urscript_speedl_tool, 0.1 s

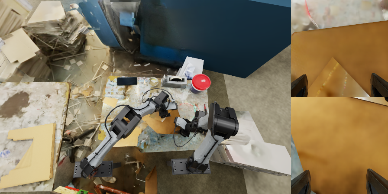R 228 1033 206, -52 84 18, 39 4 92, 63. L 165 1018 326, 58 81 5, 13 -3 -99, 74. Camera 1065, 0 92 39, 100 0 0

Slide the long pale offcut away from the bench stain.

speedl(in_tool([-0.006, 0.005, 0.011, 0.00, 0.00, 0.00]), a=5) # right
rq_move(93) # right
speedl(in_tool([-0.029, -0.015, 0.024, 0.02, 0.00, -0.03]), a=5) # left
rq_move(64) # left
